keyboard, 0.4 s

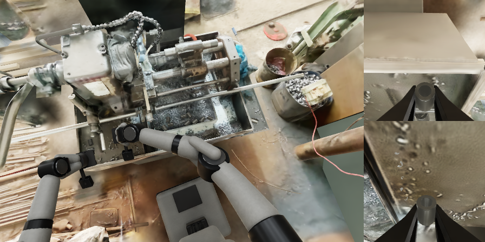R -241 857 189, -3 96 26, -99 1 -17, 19. L -407 856 76, -7 98 20, -97 -2 -26, 20. Camera 986, 0 96 28, 100 0 0

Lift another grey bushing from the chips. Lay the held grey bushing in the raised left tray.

R> f3 w1 i1 z15 L> a2 f2 q1 z15
